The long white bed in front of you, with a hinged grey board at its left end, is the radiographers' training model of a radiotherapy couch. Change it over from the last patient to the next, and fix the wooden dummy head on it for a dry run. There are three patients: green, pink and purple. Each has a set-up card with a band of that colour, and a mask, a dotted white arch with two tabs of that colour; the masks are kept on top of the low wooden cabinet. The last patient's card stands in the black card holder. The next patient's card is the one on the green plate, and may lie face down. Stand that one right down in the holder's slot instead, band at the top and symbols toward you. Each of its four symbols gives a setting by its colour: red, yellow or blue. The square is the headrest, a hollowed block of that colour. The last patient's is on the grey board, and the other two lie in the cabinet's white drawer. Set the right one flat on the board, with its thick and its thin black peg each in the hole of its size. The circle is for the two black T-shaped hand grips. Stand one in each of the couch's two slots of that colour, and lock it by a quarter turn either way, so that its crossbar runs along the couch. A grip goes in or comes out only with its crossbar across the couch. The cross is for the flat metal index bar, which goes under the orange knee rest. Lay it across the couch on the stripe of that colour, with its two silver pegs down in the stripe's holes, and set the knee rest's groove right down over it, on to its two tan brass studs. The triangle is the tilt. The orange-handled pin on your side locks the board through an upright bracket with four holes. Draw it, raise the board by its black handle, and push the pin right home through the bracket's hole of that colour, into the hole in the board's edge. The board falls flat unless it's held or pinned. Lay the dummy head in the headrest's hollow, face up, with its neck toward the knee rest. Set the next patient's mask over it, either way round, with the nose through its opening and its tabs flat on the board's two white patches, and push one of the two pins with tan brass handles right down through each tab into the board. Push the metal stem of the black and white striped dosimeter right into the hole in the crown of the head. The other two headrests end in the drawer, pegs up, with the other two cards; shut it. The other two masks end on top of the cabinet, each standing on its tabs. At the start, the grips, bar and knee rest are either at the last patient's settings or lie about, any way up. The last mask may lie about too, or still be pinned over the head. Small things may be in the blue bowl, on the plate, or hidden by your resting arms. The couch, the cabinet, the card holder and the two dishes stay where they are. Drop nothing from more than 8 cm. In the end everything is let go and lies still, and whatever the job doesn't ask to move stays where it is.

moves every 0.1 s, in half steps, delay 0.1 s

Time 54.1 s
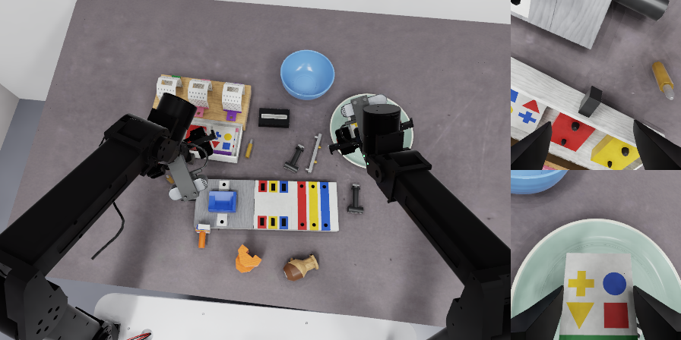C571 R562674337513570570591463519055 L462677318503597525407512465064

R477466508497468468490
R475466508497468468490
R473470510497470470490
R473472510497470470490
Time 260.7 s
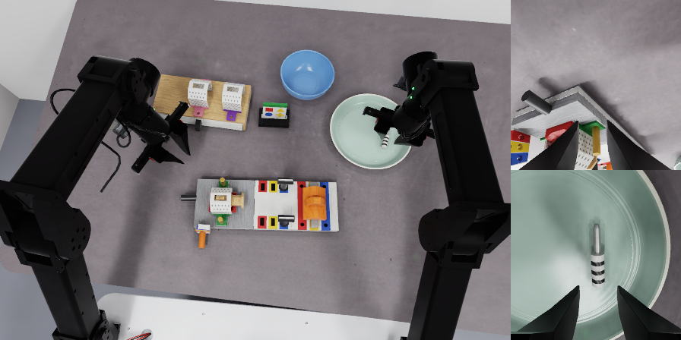C571 R579681330502600499592498460030 L463673314541588477553497584022

hold
hold
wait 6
R500510500502498500500
R502520500
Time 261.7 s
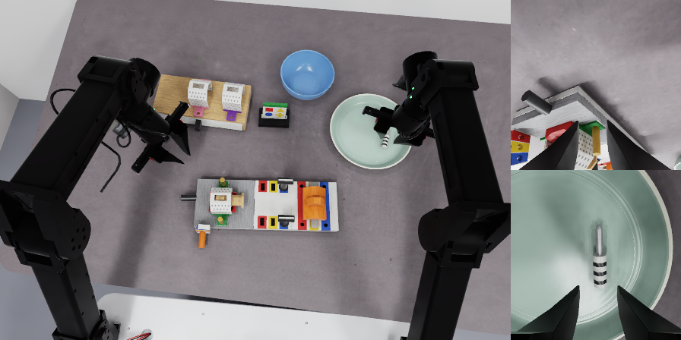C571 R579683330502600499592498460030 L463673314541588477553497584022

R502518502
R500504504
R500502502504498500500
R500506500
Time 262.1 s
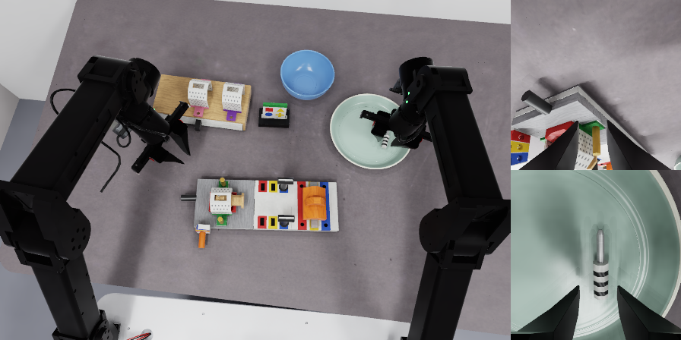C571 R579686330502600500592498461030 L463673314541588477553497584022

R502510502
R502510502502498498500
R500506502
R502500502502498498470
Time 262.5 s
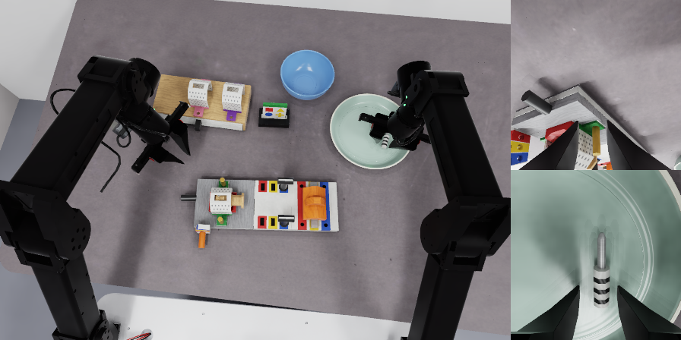C571 R579688330502600500593499462030 L463673314541588477553497584022

R504498500502500498470
R504498498500500498485
R504498498500500498490
R502496498500500498490
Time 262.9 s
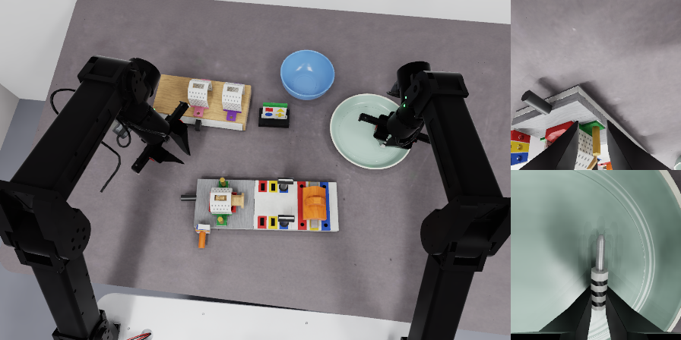C571 R579689331502600501593499462011 L463673314541588477553497584022

R502498498500500498490
R504498498
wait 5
R500488500 L478500478
R500478500 L458500458
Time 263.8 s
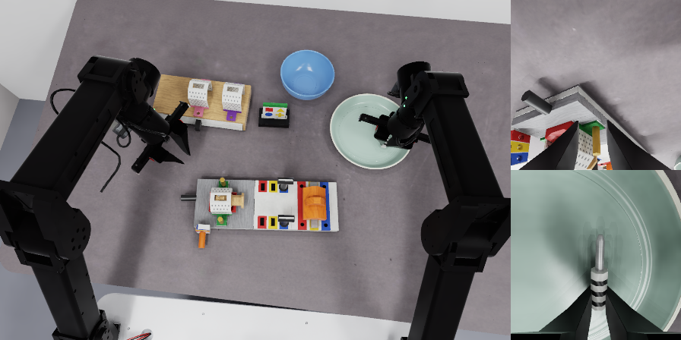C571 R579688330503600501593498462011 L462674312541588477553498585022

R500472502 L446498453
R497456488502508504490 L446502455
R496442476505518506490 L450502454
R494428472509524507490 L450502454
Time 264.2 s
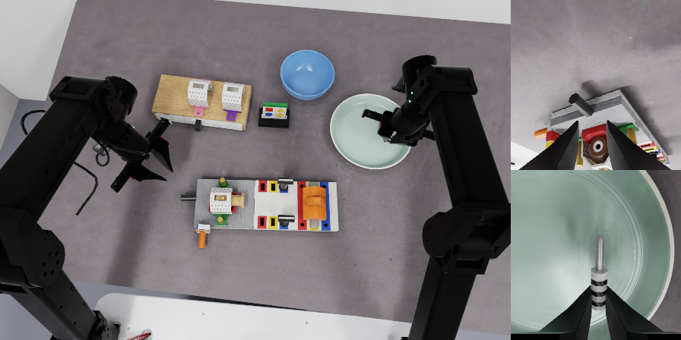C571 R579681329502600502592499460011 L453673303541588477552498585022

R495452484507518505490 L467500471
R484460483505518508490 L487500489
R472456474505524510490
R467440469509528509490
